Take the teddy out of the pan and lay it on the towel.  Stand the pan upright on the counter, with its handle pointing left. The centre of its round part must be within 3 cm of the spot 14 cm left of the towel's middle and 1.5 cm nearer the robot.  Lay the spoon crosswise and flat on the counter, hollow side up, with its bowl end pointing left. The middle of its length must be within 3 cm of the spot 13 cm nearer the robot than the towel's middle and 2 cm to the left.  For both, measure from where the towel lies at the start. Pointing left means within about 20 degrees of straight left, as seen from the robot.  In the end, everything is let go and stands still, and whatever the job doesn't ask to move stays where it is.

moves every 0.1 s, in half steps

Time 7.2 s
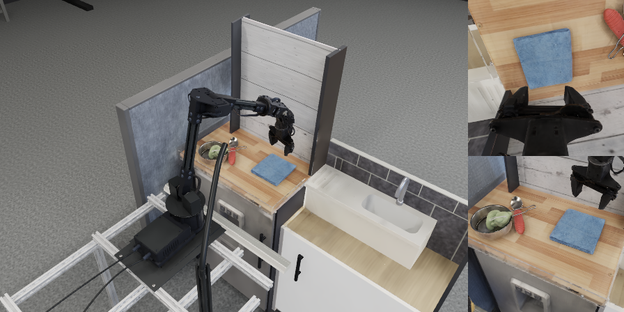C540 R537701502509597521436490576056

R479504507497484500500
R450512511493464505500
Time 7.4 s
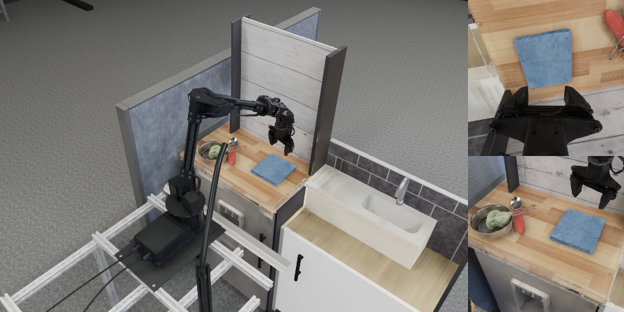C540 R536702503508597521432490573056

R439512516492456504500
R435512517492456504500
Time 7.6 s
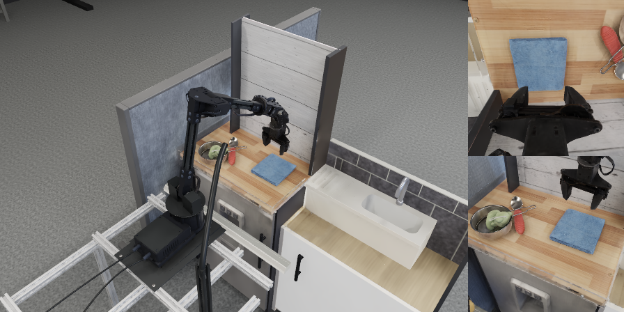C540 R532703505506598520423492563056

R435510517492454504500
R435510515492454504500
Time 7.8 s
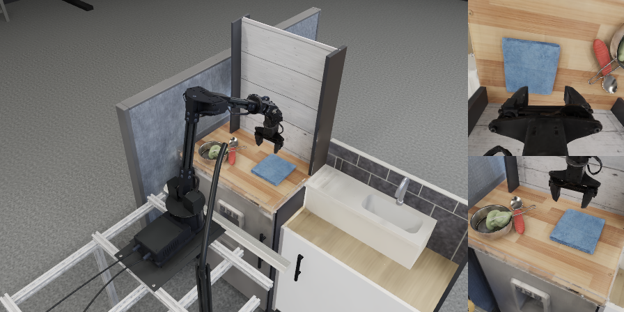C540 R527704507503598519414493551056

R433510513492456504500
R433510513490456503500
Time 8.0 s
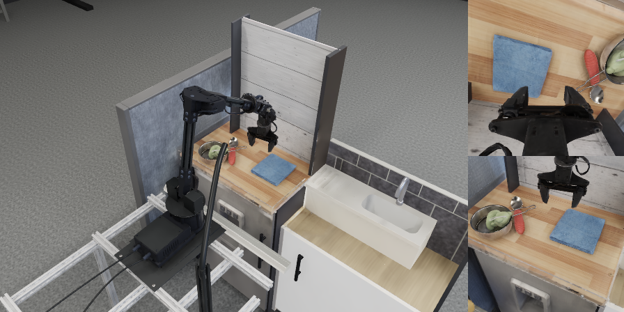C540 R521704509501599517408494539056

R433510513492454501500
R436510510492452501500
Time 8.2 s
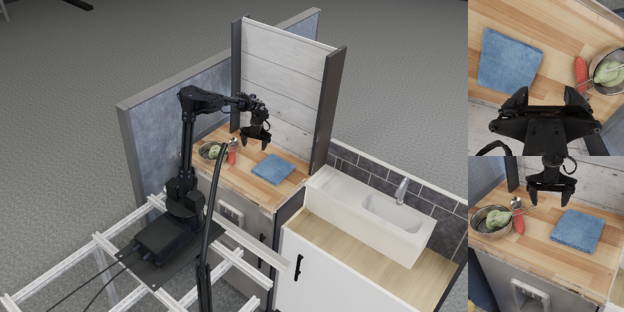C540 R516705511499599515403495525056

R437510509490454500500
R437510511490454500500
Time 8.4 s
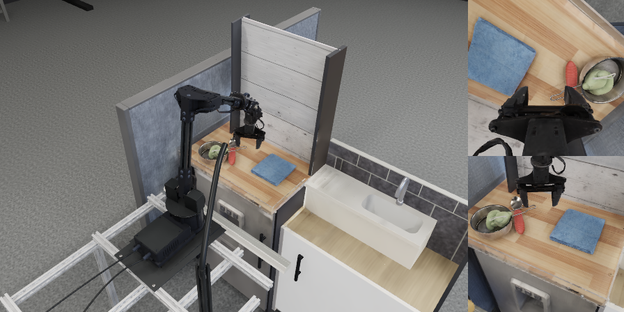C540 R511706513498599513401496512056

R436510510490452500500
R437510509491454498500
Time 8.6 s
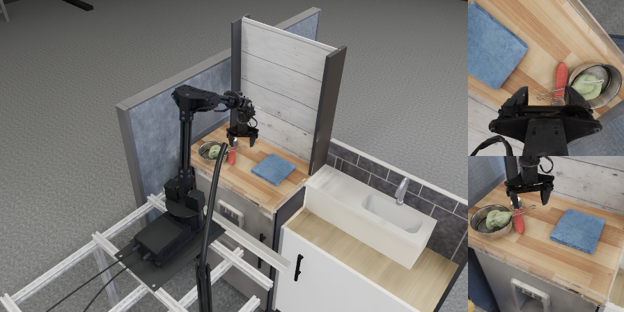C540 R507706514497599512400497500056

R437512509491454498500
R437512509491452498500
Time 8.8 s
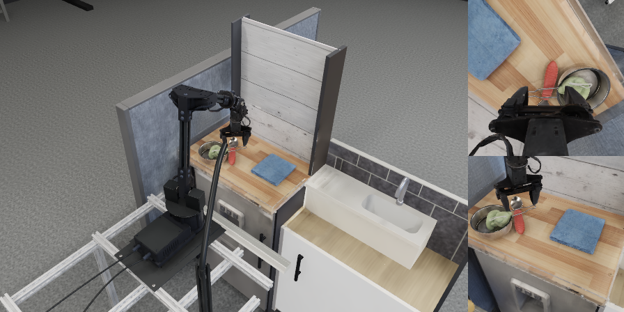C540 R500707517497600509402499483056

R438510507490454497500
R441512507491456495500
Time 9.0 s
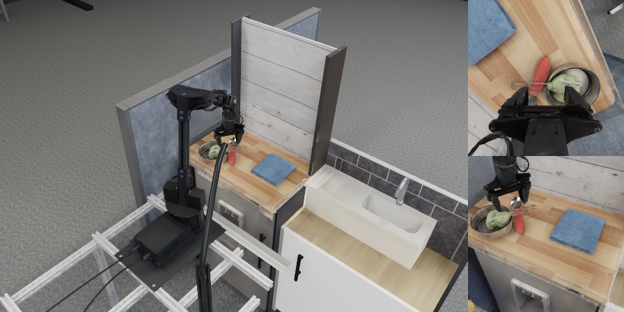C540 R495708518498600508405501469056

R459512500493468499500
R463510499493472499500
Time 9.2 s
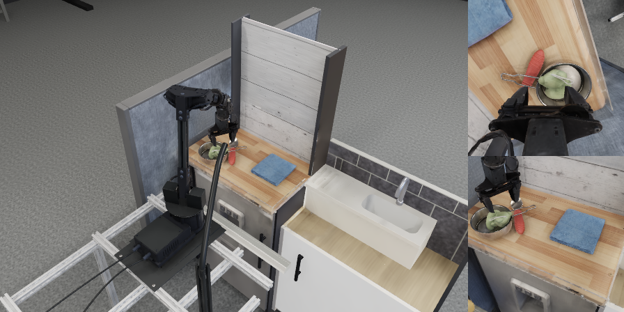C540 R492708520499600507408501460056

R466510498493474499500
R464510500494474498500
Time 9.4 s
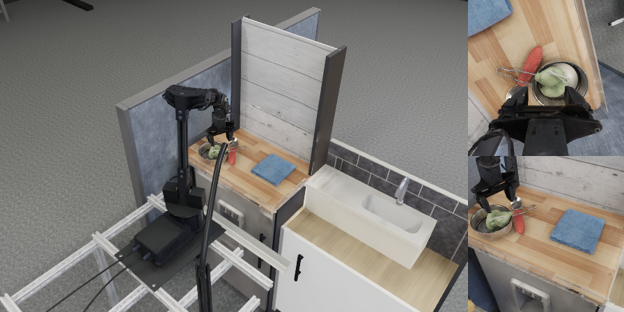C540 R489708520499600507411502454056

R470510496494478498500
R479516494493482499500
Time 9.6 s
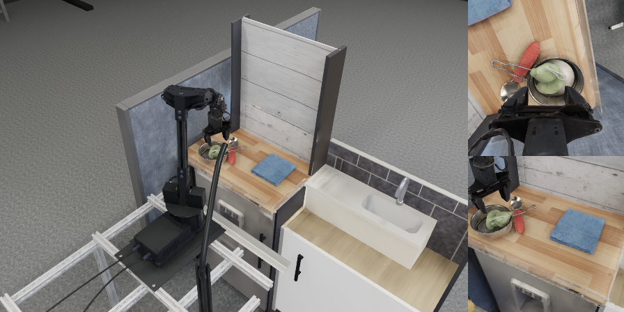C540 R487708521499600506414503449056

R485520493493486499500
R487524490492488501500
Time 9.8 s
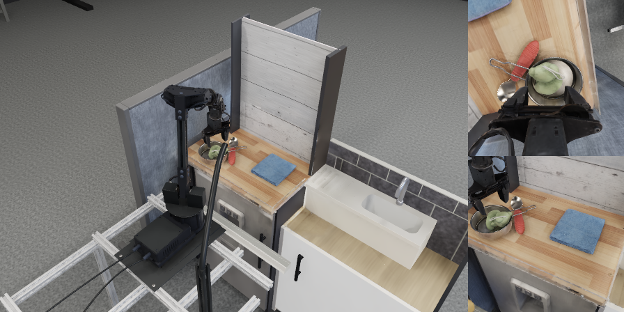C540 R486709521499600505415502447056

R487526490494486501500
R489526491494488501500
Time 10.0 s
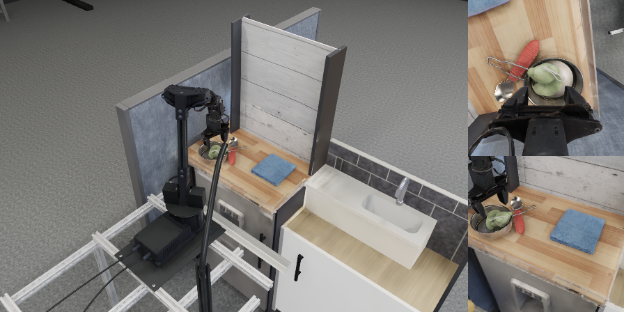C540 R486711521499600505417502445056

R489520491494492501500
R489514491494494501500
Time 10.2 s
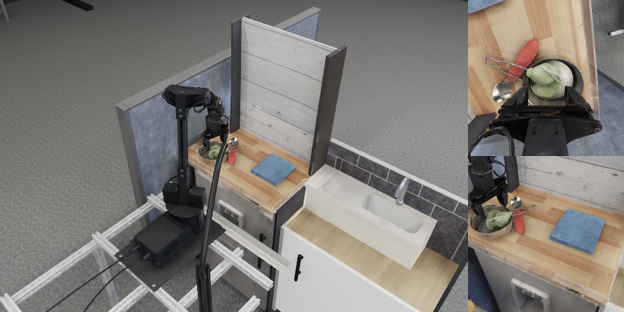C540 R485712521499600505417502444056

R492510491494494501500
R492510491494494501500
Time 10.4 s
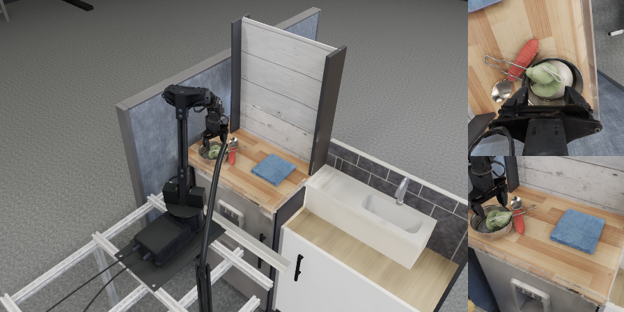C540 R485712521499600505417502444056

R493510492494494501500
R493510489494494501500
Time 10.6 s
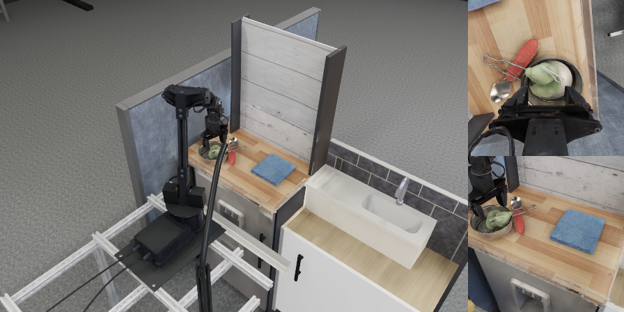C540 R485712521499600504418502443056

R496506492
R497504498
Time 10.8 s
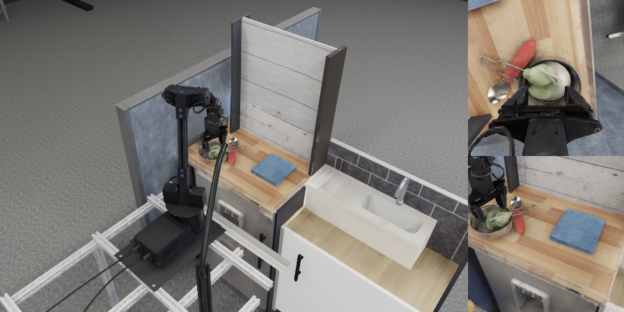C540 R485713520499600503418501442056

hold
hold
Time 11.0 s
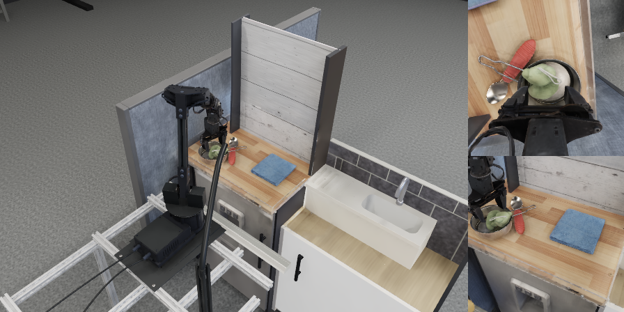C540 R484713520499600503419501442056

hold
hold
R504506498
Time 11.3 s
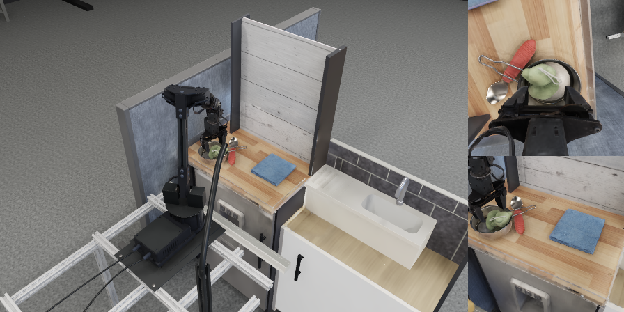C540 R484713520499600503419501441056

R510514497
R508522499
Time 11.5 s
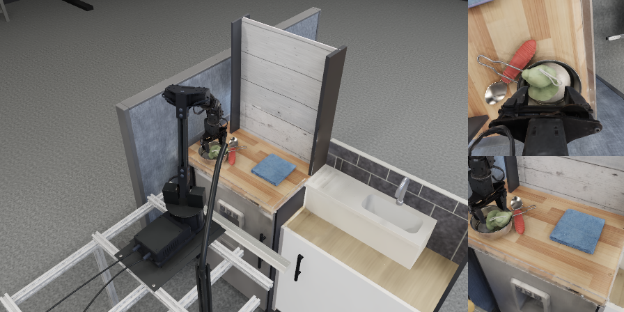C540 R484714520499600502420501440056

R504522498
R501520498
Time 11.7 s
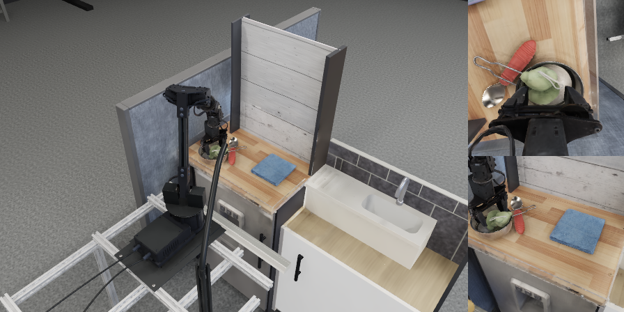C540 R485716520499600502420501440056

R501518498
R500516500
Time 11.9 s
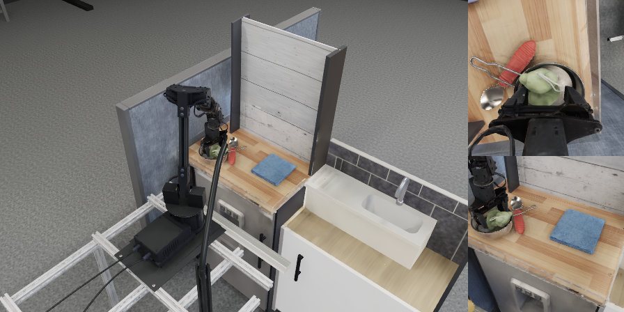C540 R485718520499600502420501440056

R502516501
R502518501
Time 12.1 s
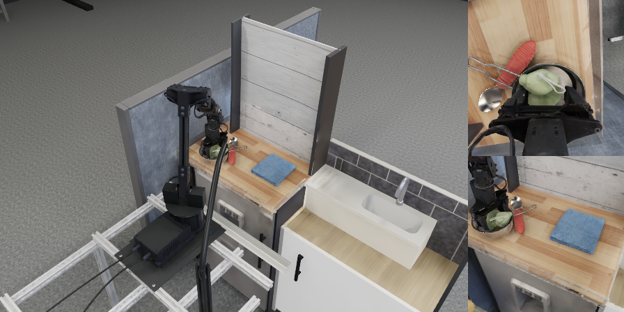C540 R485719520500600502420501440056

R500512500
R500506500500504503494
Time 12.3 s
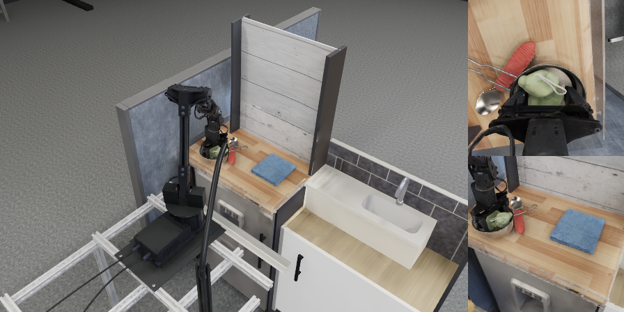C540 R485720520500600502420501440055

R500502500502504501494
R500500500500502500488
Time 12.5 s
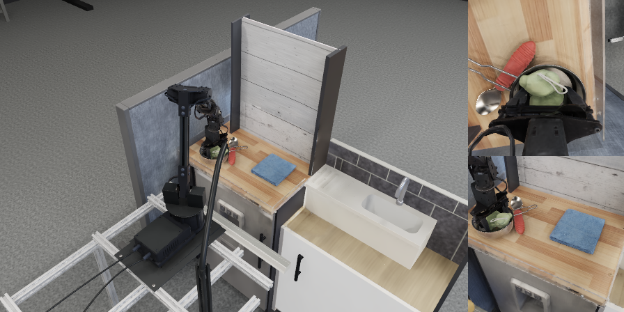C540 R485721520500600502420501440049

R500500500502502501488
R502500501502504501488
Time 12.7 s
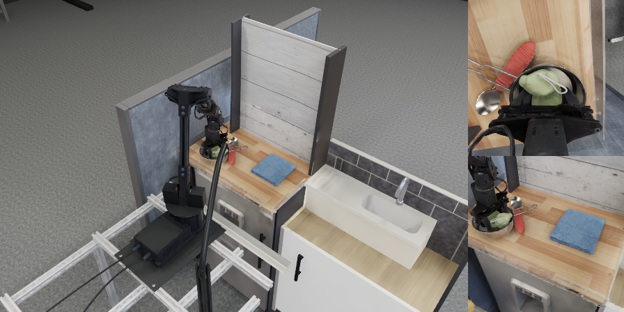C540 R485721520500600502420501440042

R502500501500502500488
R500500500500502500494
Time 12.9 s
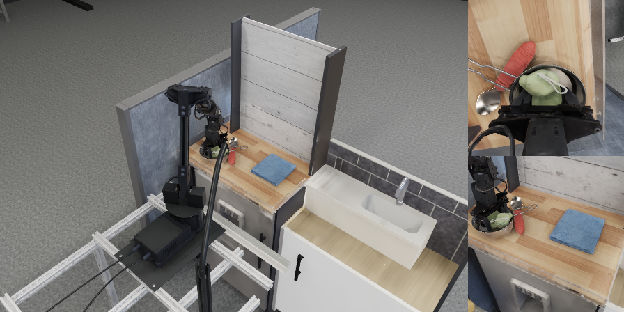C540 R485721520500600502420501440042

R500500500500502500494
R500500500500500500494
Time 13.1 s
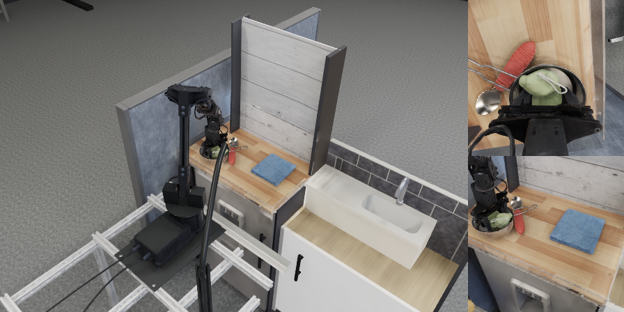C540 R485721520500600502420501440042

R499500502502500501504
hold
hold
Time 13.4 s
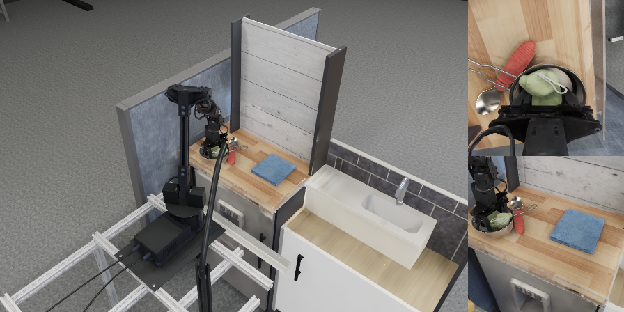C540 R485721520500600502420501440042

hold
R500466500
R500432500
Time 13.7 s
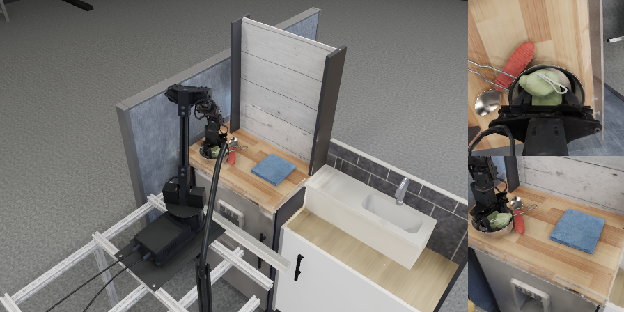C540 R484719519499600500420499440042

R521414496501510498500
R544408496504520498500
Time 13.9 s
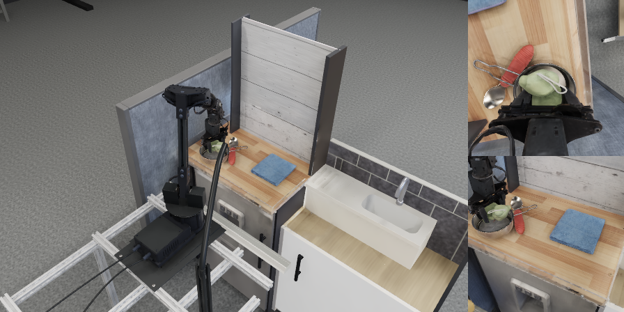C540 R485713518498600500419498441042

R564440490504526498500
R575472486504528495500
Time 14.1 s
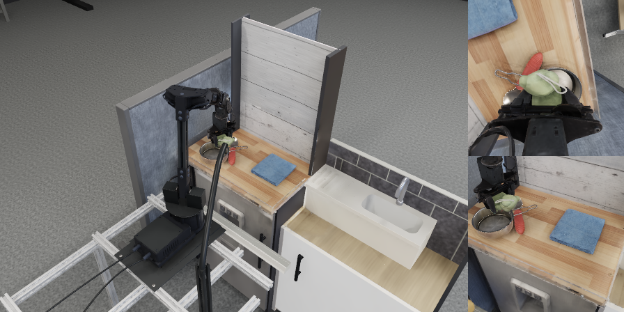C540 R492707517498600502413499451042

R573490482500526497500
R575490483500524497500
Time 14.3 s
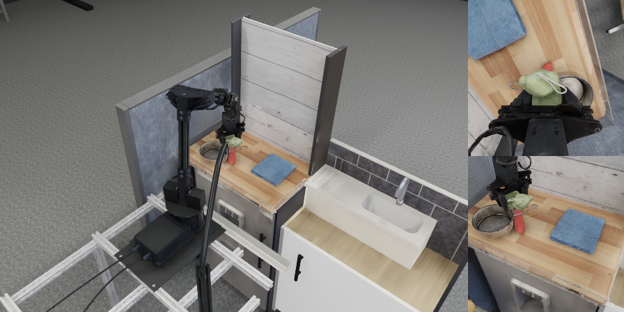C540 R498706516498600503410500457042

R576492481498524499500
R573494479498524499500
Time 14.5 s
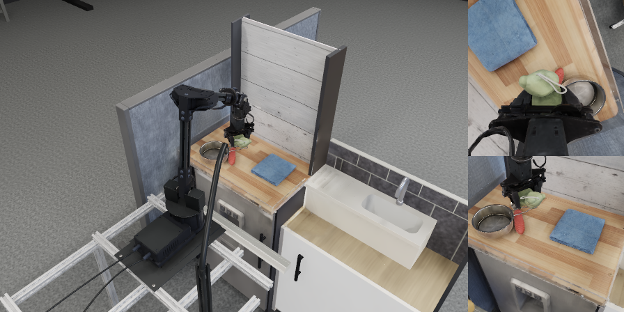C540 R506705514499600504406500467042

R574498477497524498500
R574498477497524498500
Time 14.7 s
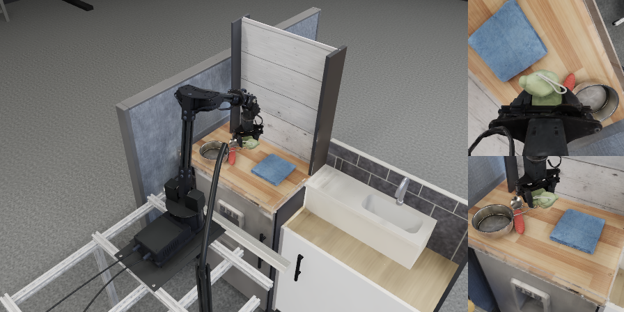C540 R513705512500600504403501475042

R571498478497524500500
R569512478497526500500
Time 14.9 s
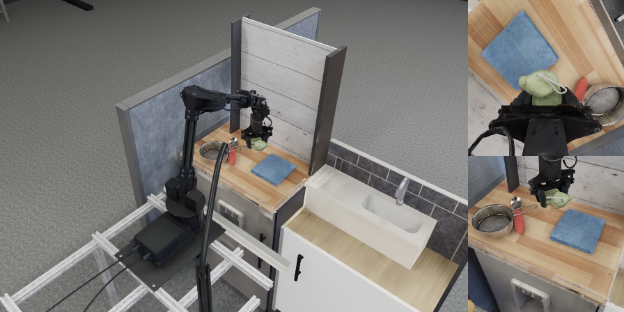C540 R520705510500600504401500483042

R567524479497526500500
R558530482497522500500
